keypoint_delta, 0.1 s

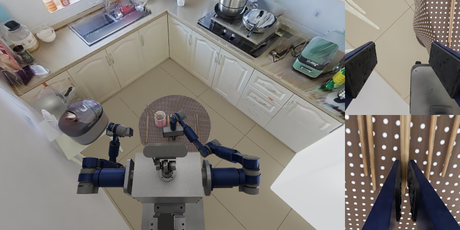R -23 1361 581, 0 100 0, 99 0 10, 6. L -371 1230 553, 0 97 26, 100 0 1, 60. Camera 1381, -2 86 50, 100 2 0

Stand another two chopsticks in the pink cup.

R513470510489496487478499481 L502502499505499500496500501
